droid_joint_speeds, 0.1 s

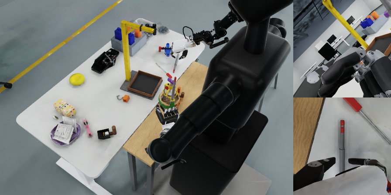R joints 70 -33 -34 71 -91 -23 -14, 455 -257 70, 3 10 -99, 90 43 7, 23, tips -15 122 191, -16 172 200, -26 128 150, -48 134 143, -69 139 137. L joints -20 61 1 -99 -77 -28 27, 261 187 181, 97 -22 7, -11 -70 -70, 27, tips 57 132 192, 60 181 201, 60 135 146, 80 139 136, 101 145 128. Camera -145 775 1143, 40 -48 -78, -77 -64 0

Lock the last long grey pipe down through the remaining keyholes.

[-0.06, 0.10, 0.01, -0.22, 0.05, 0.07, 0.07, 0.70, 0.000, 0.000, 0.000, 0.000, 0.000, 0.000, 0.000, 0.000, 0.000, 0.000, 0.000, 0.000, 0.000, 0.000, 0.000, 0.00, 0.00, 0.00, 0.00, 0.00, 0.00, 0.00, 0.69, 0.000, 0.000, 0.000, 0.000, 0.000, 0.000, 0.000, 0.000, 0.000, 0.000, 0.000, 0.000, 0.000, 0.000, 0.000]
